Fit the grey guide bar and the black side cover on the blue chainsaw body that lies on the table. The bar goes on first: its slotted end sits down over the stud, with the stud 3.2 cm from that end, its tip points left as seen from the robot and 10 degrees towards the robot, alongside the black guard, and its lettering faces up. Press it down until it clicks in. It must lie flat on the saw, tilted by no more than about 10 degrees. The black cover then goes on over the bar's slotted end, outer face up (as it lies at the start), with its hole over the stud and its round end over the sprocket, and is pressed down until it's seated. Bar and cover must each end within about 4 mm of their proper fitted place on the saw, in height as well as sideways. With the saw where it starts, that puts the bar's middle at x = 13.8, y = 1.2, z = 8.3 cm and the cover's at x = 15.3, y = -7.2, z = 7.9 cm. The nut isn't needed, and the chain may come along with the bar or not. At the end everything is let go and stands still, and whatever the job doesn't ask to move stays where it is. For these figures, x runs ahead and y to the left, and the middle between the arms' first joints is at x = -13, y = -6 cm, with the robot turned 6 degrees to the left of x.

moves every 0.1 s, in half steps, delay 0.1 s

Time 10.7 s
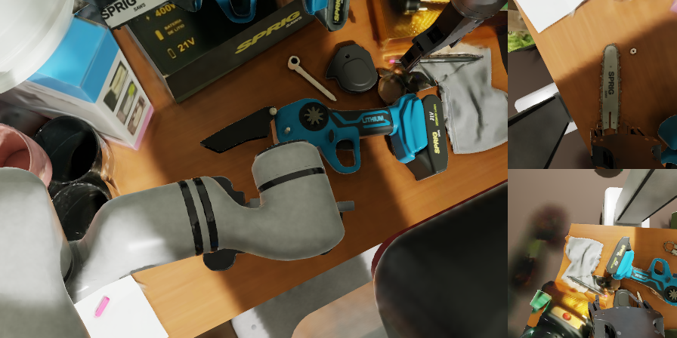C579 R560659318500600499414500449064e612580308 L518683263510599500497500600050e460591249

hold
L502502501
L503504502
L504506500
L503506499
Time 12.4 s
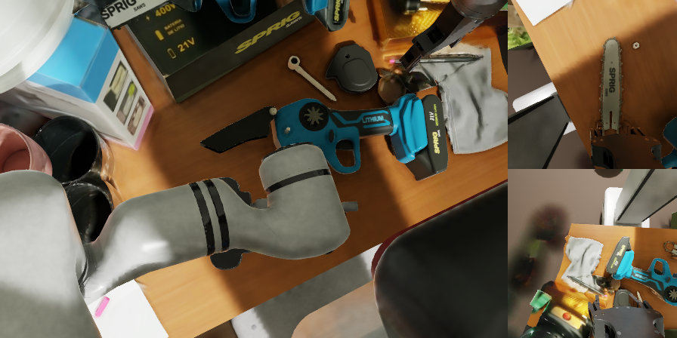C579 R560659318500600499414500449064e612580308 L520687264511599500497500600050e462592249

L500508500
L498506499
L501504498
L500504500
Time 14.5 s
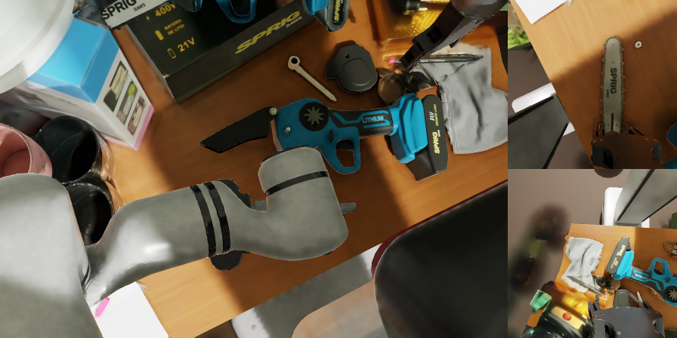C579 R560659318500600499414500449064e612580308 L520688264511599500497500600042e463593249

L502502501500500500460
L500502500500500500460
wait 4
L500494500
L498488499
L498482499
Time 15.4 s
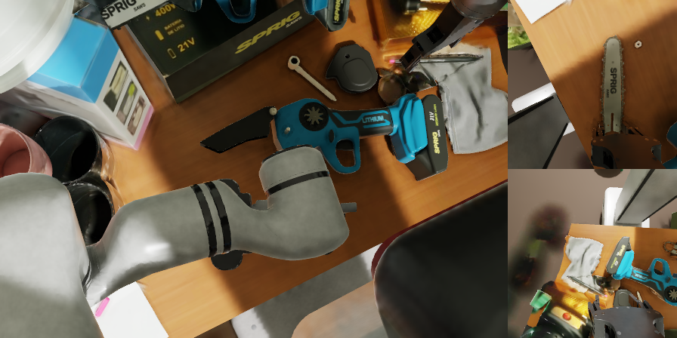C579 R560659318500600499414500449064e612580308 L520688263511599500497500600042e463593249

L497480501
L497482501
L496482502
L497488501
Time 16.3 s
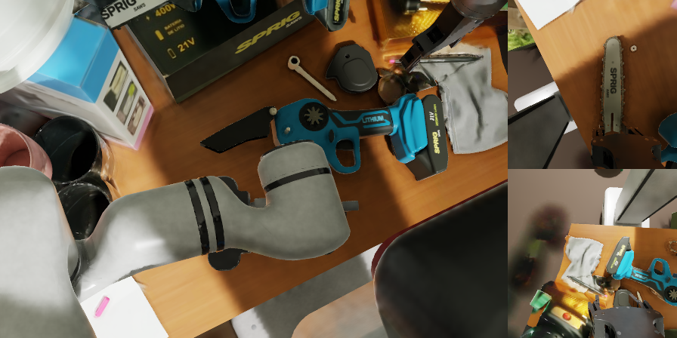C579 R560659318500600499414500449064e612580308 L520683263511599500497500600042e461591250

L496456502500496500490
L494446503501492503490
L493434512500484507490
L494426515499478509490
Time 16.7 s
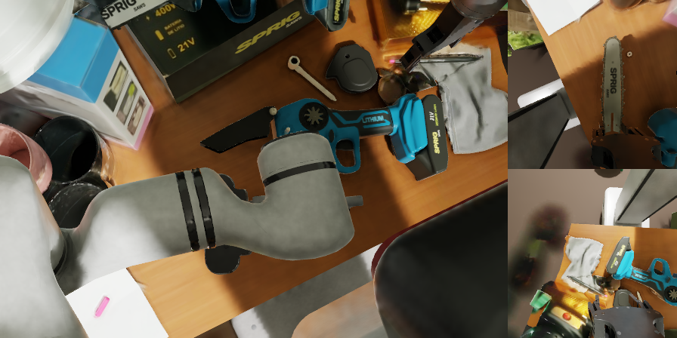C579 R560659318500600499414500449064e612580308 L519674264509600500491501600042e460587252

L497442537499476509490
L497462556499474509490
L499480573501474510490
L503492574499476509490
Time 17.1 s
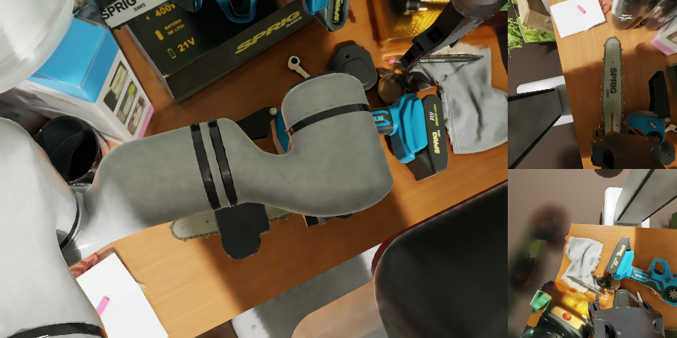C579 R560659318500600499414500449064e612580308 L518664273503600501472500596042e465581257

L504496576500476507490
L506496573500476507490
L504500565501482505490
L504504556502486504490
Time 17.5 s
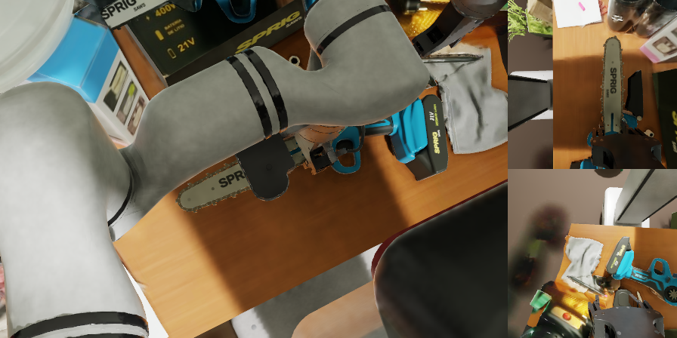C579 R560659318500600499414500449064e612580308 L518664288497600501456498590042e474578261

L498508538501492503490
L499508525
L501506510e506488506
L503500502e500488504
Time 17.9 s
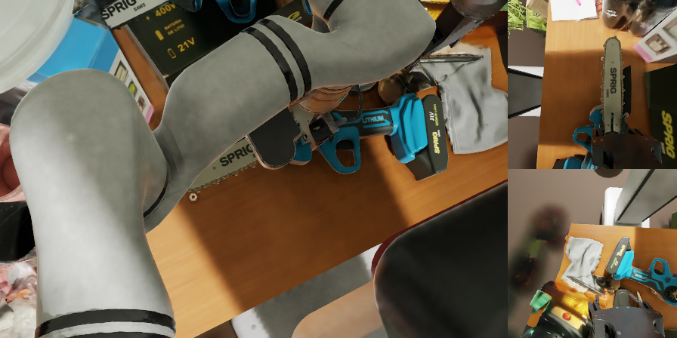C579 R560659318500600499414500449064e612580308 L517666296495600502452496588042e479577263

hold
hold
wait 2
L498506503
L499514506
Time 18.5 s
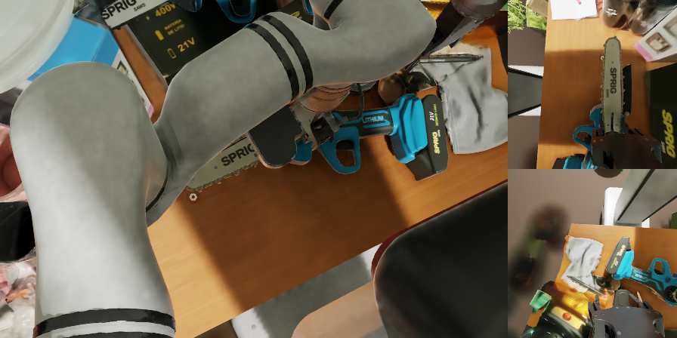C579 R560659318500600499414500449064e612580308 L517666296495600502452496588042e480575263

L498518503
L498518499
L498514499
L498510499
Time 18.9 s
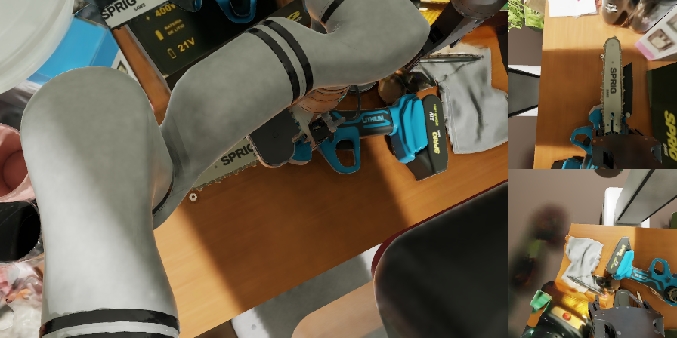C579 R560659318500600499414500449064e612580308 L517668296495600502452496588042e480576263

L498510499e501490503
L498510499e500488504
L498508499
L498506499
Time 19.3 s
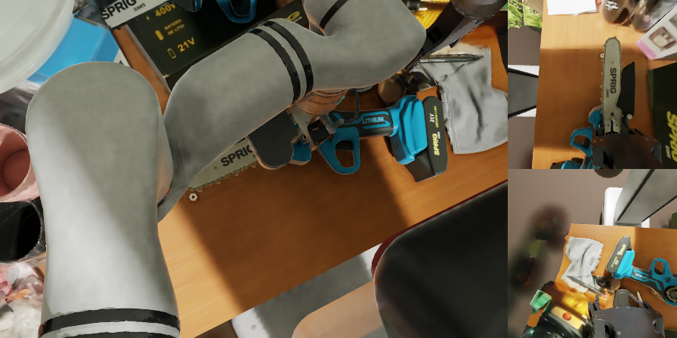C579 R560659318500600499414500449064e612580308 L517670296495600502452496588042e481575263

L498508499
L498510499
L498508499
L500500500
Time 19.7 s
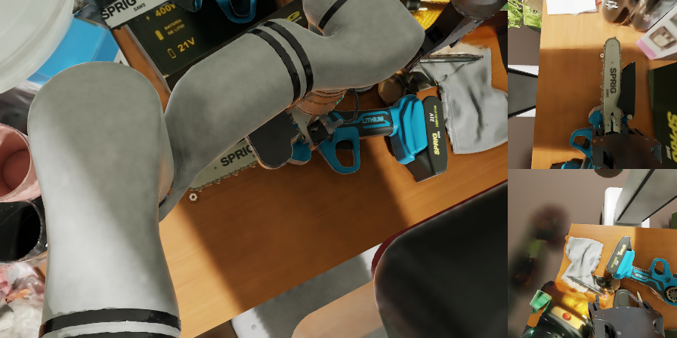C579 R560659318500600499414500449064e612580308 L517670297495600502452496588042e481576263

hold
hold
hold
hold
L500500500
L500498500
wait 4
L500498500500500500514
L500498500500500500508
L499498502500500500507
hold
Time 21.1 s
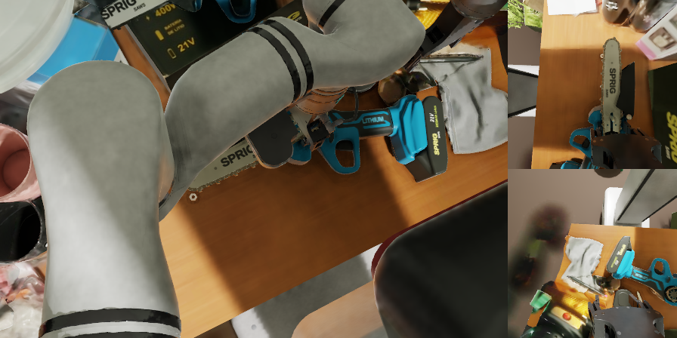C579 R560659318500600499414500449064e612580308 L517670297495600502452496587050e481575263

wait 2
L501486498
L501472498
R484504500 L496456495500496500500
R468510500 L488448493500490500500
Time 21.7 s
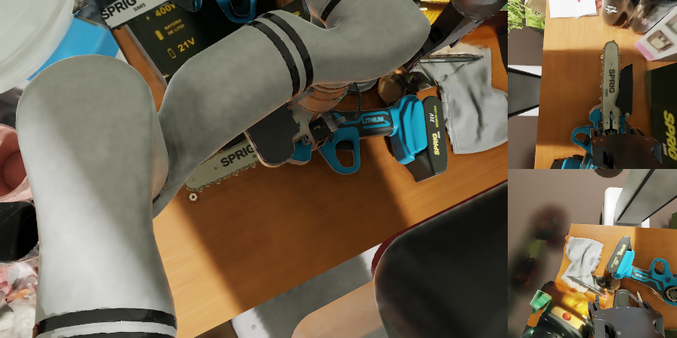C579 R560660318500600499414500449064e610580308 L517666296496600501451497587050e479573264

R441518498 L463450480501464498500
R421526496 L439456469504440498500
R426546496 L418468459502430497505
R443564494 L412476460502428497505
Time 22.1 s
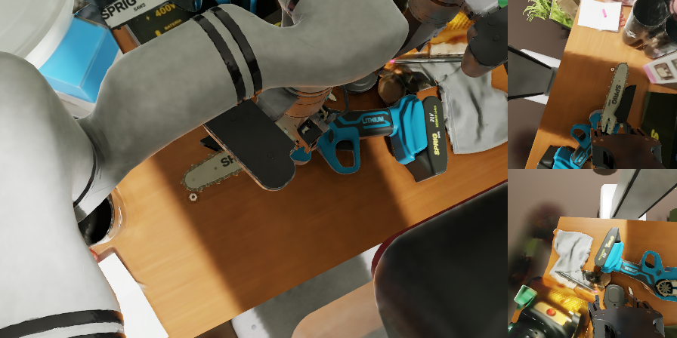C579 R549664318500600500414500450064e601584310 L510657291497600501426497568050e468570262

R473574495 L406488459499426497500
R487578495 L406496459499426497500
R499564497 L411500462499432497500
R500546496 L422502466499440497500
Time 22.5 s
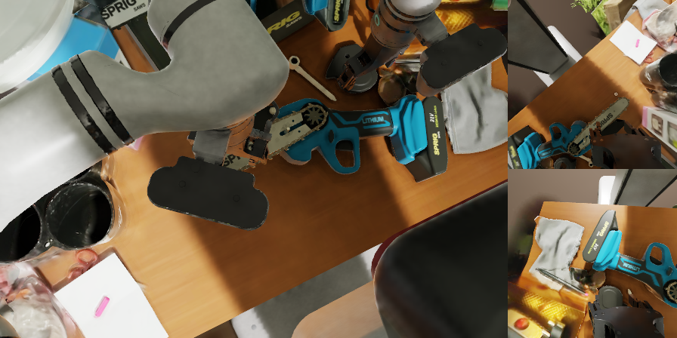C579 R544679318500600500414500449064e594590307 L492654282499600500402499520054e450570253

R498522499 L442502476500456500500
R501508498 L459502483500472500500
L482500492500488500500e487512483
L492500498e497512494
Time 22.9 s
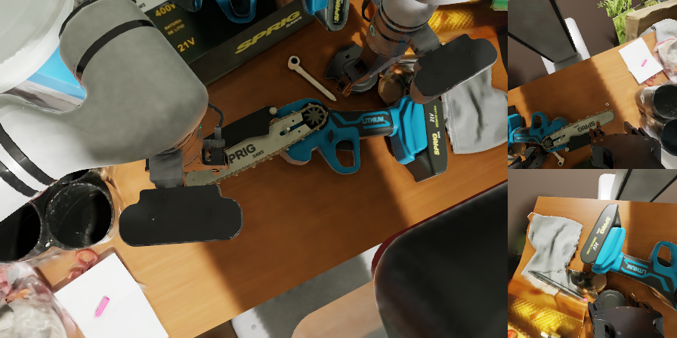C579 R544683318500600499414500449064e594592306 L482654278500600500400500493054e442571245

L503502499
hold
hold
hold
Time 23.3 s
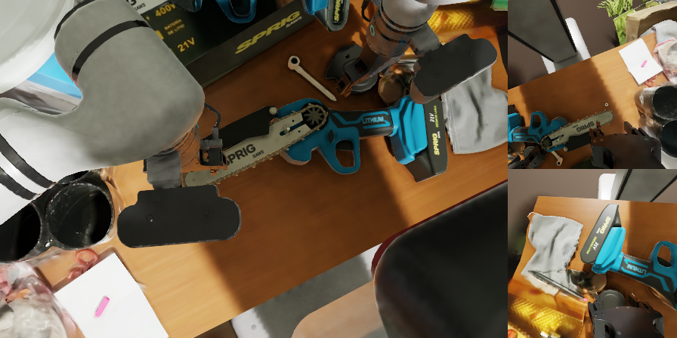C579 R543683318500600499414500449064e594592306 L482654278500600500400500492054e441572245

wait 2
R500504500
R499508502
R501510503
R501506503
R500506500
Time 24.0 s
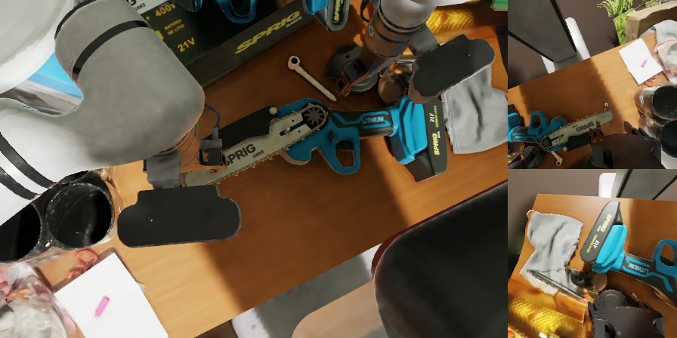C579 R543684318500600500414500449064e593593305 L482654278500600500400500492054e441572245

R500508500
R500510500
R500506500
R501506498
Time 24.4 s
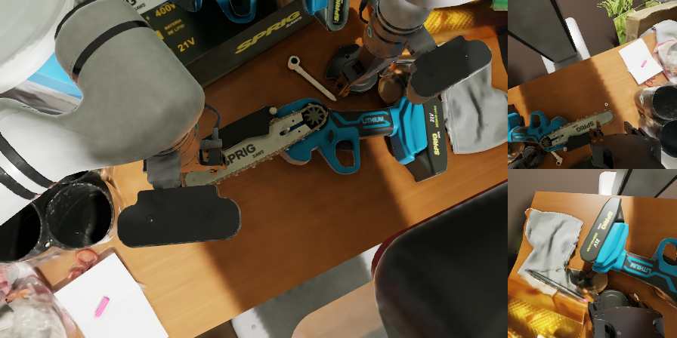C579 R543686319500600500414500449064e593593305 L482654278500600500400500492054e441572245

R501508498
R501512498
R500508500
R500506500
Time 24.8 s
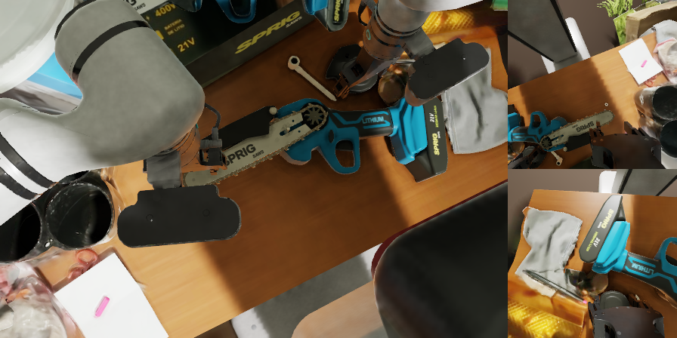C579 R543687319500600500414500449064e592594304 L482654278500600500400500492054e441572245

R501508498
R501506498
hold
hold
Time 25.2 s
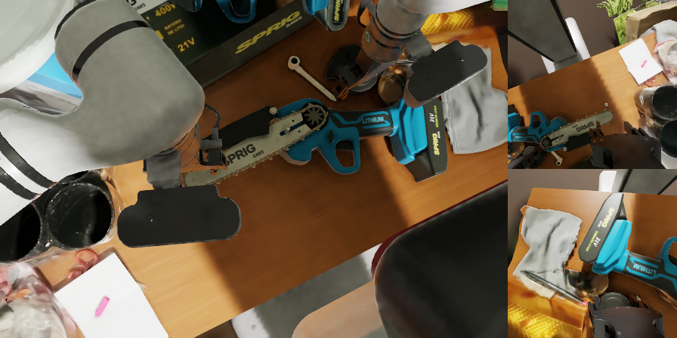C579 R543688318500600500414500449064e592594304 L482654278500600500400500492054e441572245

hold
R500500500500500500460
R500500500500500500460
R500500500500500500460
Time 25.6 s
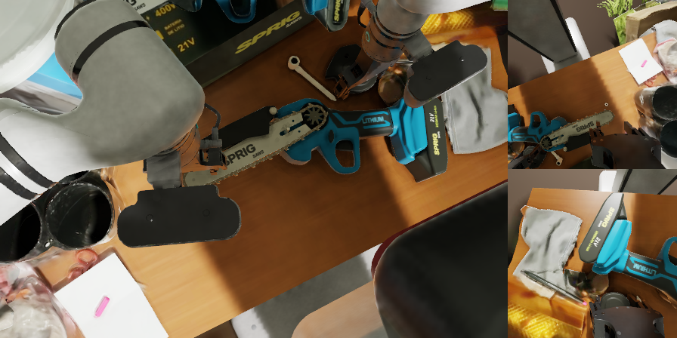C579 R543688319500600500414500449060e592594304 L482654278500600500400500492054e441572245

R500500500500500500460
R500500500500500500460
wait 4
R500494493
R501486487
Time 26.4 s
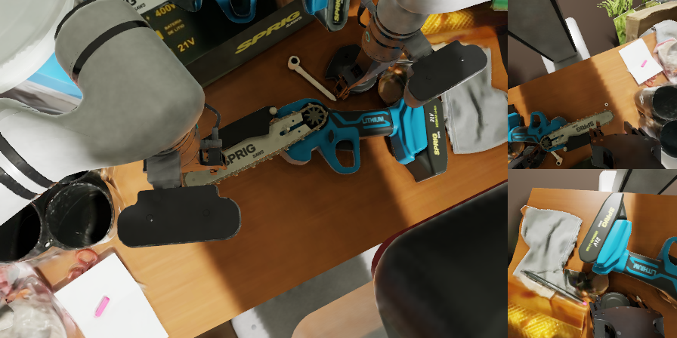C579 R543688318500600500414500449060e592594304 L482654278500600500400500492054e441572245

R503468490
R504456498
R499438502
R499426502
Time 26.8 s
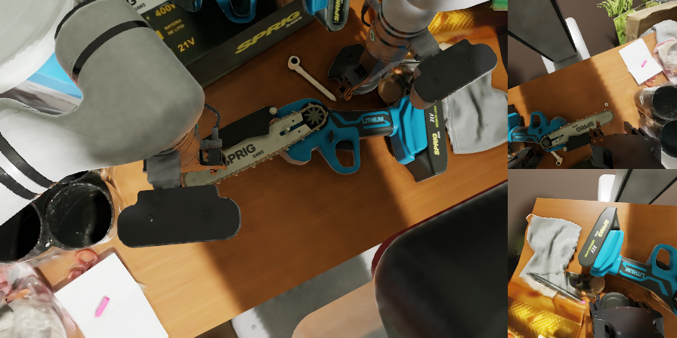C579 R543681316500600499414500449060e594592306 L482654278500600500400500492054e441572245

R500428504502494501490
R502436504502490501490
R502454504502478501490
R500470504502468501490
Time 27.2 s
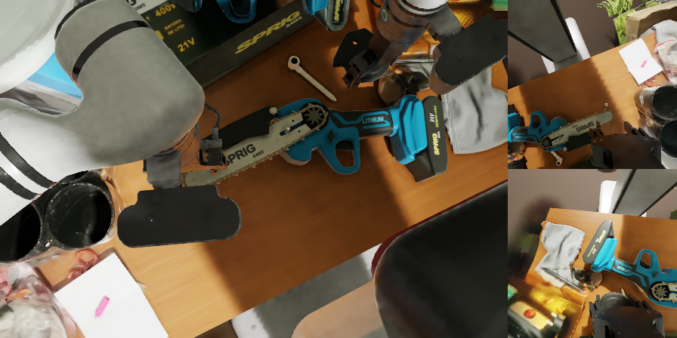C579 R543668316499600500417499444060e596586309 L482654278500600500400500492054e441572245

R496482500501466503490
R492488493501466503490
R487494490501466503490
R484496488501466503490
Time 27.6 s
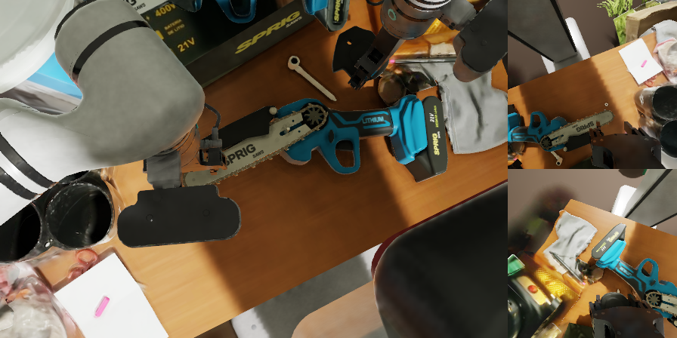C579 R542665315498600500434498425060e596584310 L482654278500600500400500492054e441572245

R484496488501466503490
R483496485501464503490
R483498485501464503490
R483498485501466503490
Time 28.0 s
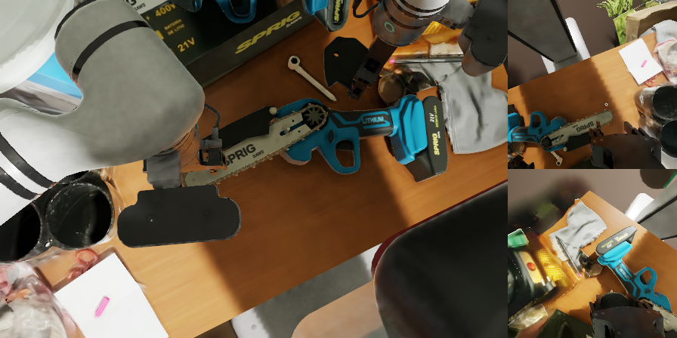C579 R539665313496600499456498410060e595583311 L482654278500600500400500492054e441572245

R483498485502466504490
R481498484502464504490
R483498485502464504490
R480496486502466504490
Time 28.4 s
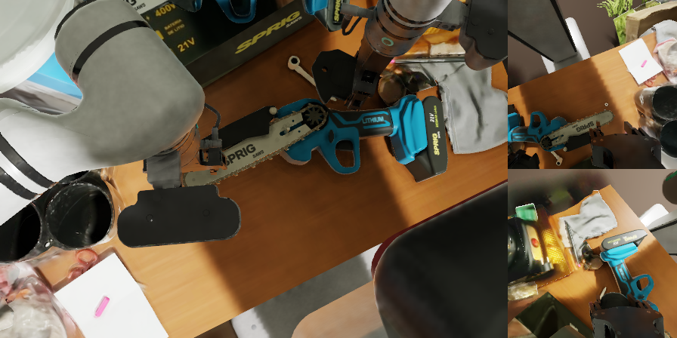C579 R536665310494600500481498402060e593582311 L482654278500600500400500492054e441572245

R483498485501466503490
R481498484501464503490
R483498485502466504490
R483496485502466504490
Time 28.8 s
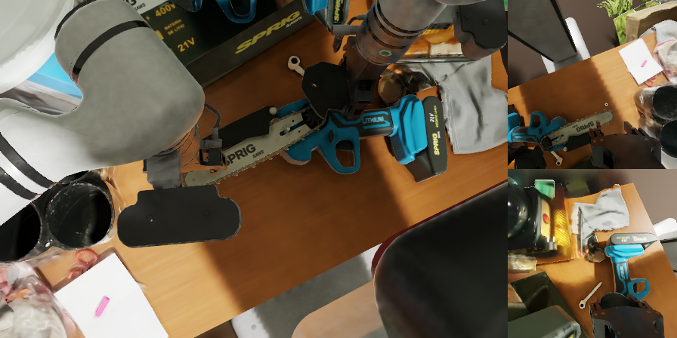C579 R533665307492600499506499400060e592581312 L482654278500600500400500492054e441572245

R483498485503466502490
R483498485502464504490
R481498484504464505490
R485498486505466503490
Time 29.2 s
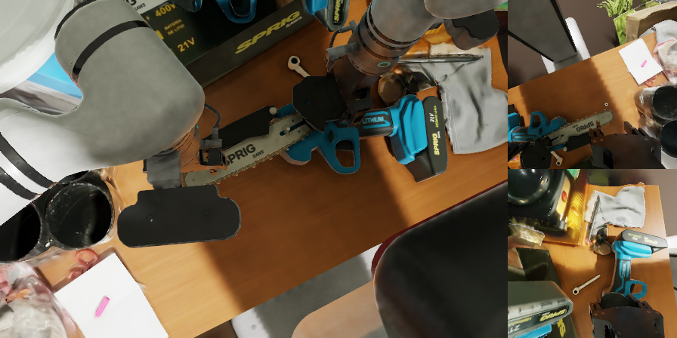C579 R530664304490600499532502405060e590581312 L482654278500600500400500492054e441572245

R480500486503468502490
R479502485502474504490
R479506481501486503490
R479508481
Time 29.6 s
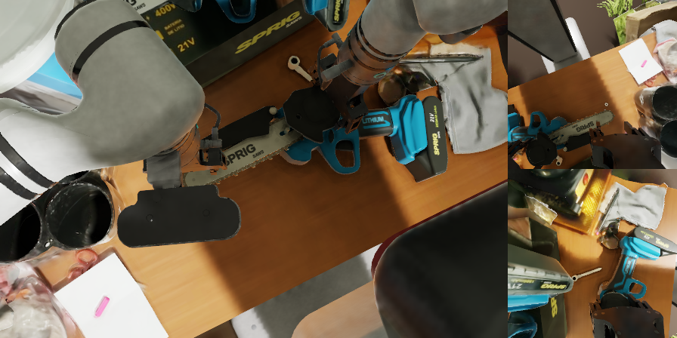C579 R526665302489599499550505414060e587581312 L482654278500600500400500492054e441572245

R485506489
R493502496
hold
hold
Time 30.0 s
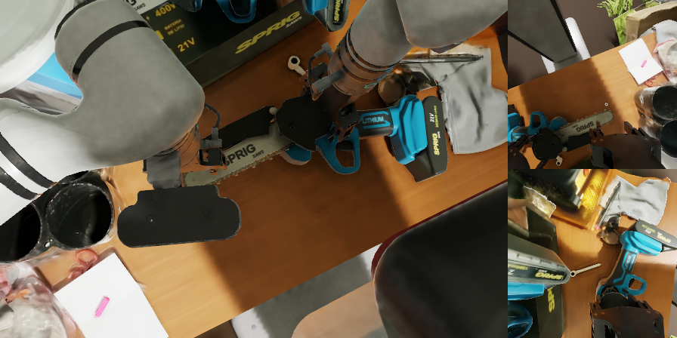C579 R524666300488599499551505414060e585582311 L482654278500600500400500492054e441572245

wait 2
R498502499499500497490
R497504498499500495490
R498508496
R497512498498498496490
R498514499
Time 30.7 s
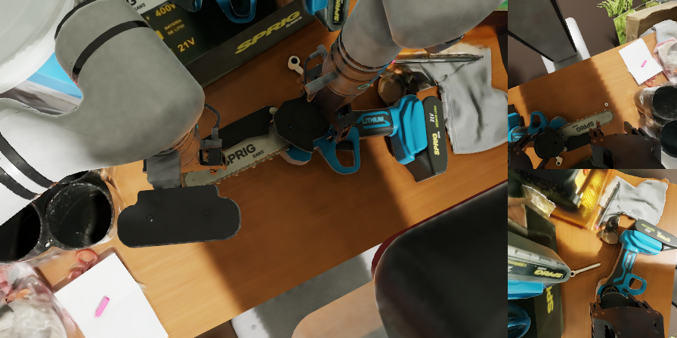C579 R524667300491600498551503414060e583582311 L482654278500600500400500492054e441572245

R497514498
R498512499
R498508499
R498506499
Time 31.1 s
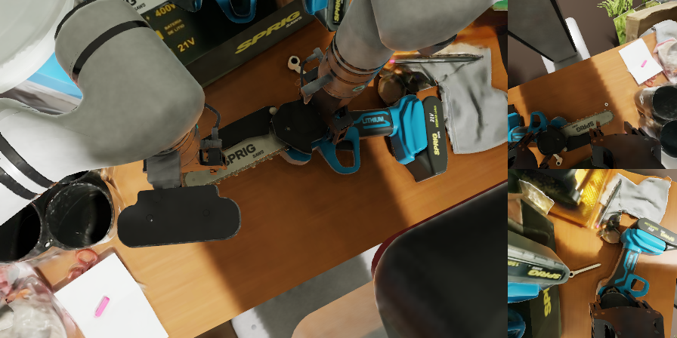C579 R523669299492600498552502414060e582583310 L482654278500600500400500492054e441572245

R500508500
R500508500
R499508497
R498508499
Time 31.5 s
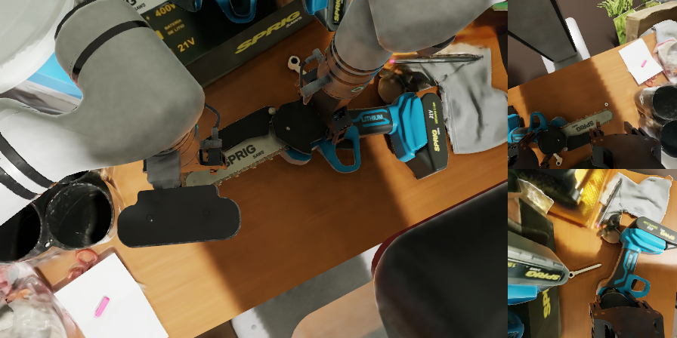C579 R523670299492600497552502414060e582583310 L482654278500600500400500492054e441572245

R499508502
R499506502
R500504500
hold
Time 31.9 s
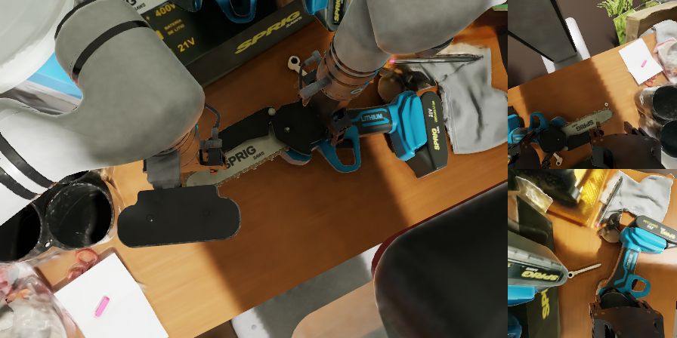C579 R523671299492600497552502414060e582584310 L482654278500600500400500492054e441572245

hold
R500502500500500500514
R500502500500500500505
hold
hold
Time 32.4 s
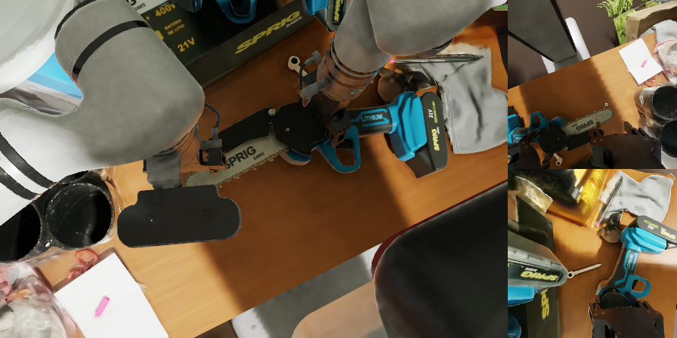C579 R523671299492600498552502414063e582584310 L482654278500600500400500492054e441572245

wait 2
R500486500
R502470501
R509450505
R518442506
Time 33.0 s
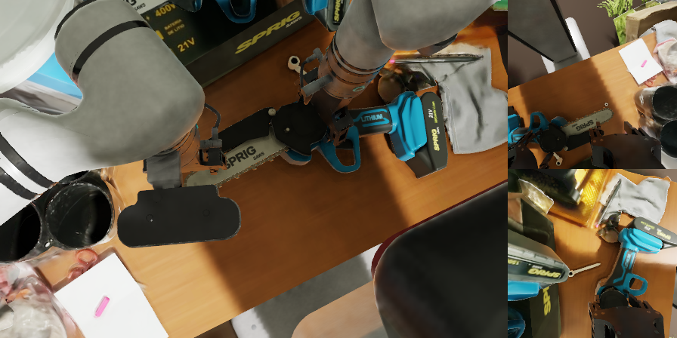C579 R523667299491600497552502414063e582582311 L482654278500600500400500492054e441572245

R546446513503502495500
R572452516503500490500
R582460518504500489500
R579462519503502490500
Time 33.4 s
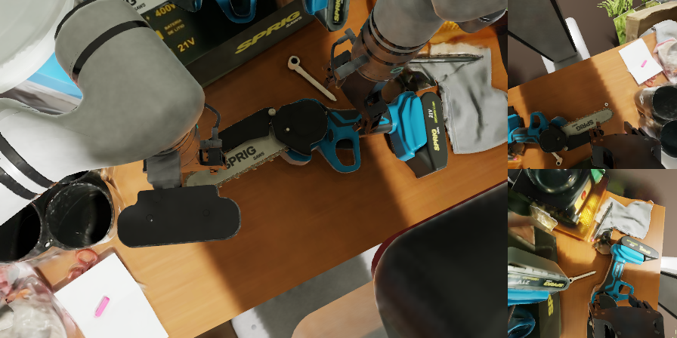C579 R533657301495600498552501415063e588576314 L482654278500600500400500492054e441572245

R561472515504502493500
R542482511503502495500
R519490504
R507496504
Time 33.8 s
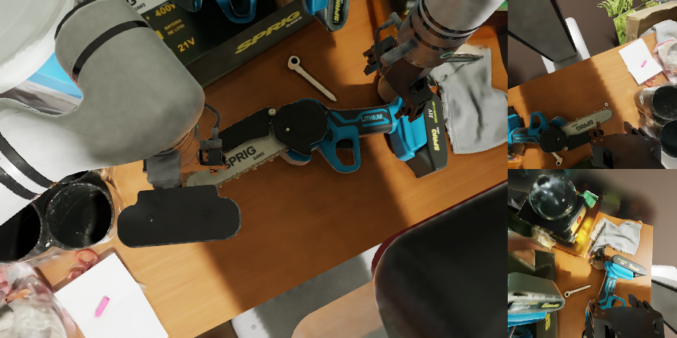C579 R544653303500600500552500414063e595572315 L482654278500600500400500492054e441572245

hold
hold
hold
hold
